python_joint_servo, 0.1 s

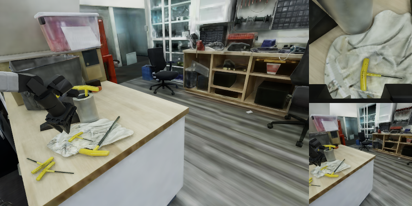R joints -9 128 108 -48 -15 -19, 484 -43 78, 39 21 -90, 25 -96 -12, 30. Camera 186 -645 442, 80 41 -44, 43 -90 -7
arm.servo_j([-0.152, 2.240, 1.889, -0.844, -0.268, -0.328])
arm.gripper.move(0.030)

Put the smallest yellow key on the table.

arm.servo_j([-0.153, 2.304, 1.880, -0.747, -0.279, -0.324])
